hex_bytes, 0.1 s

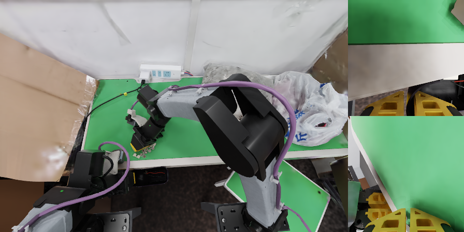R -119 548 155, -59 65 -48, 49 76 43, 0. L -136 582 59, 41 87 27, 90 -44 7, 5. Camera 561, 2 89 46, 100 -3 0

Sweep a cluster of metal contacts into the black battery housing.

7B28008017FD89688FFFF800800800800800800FFF
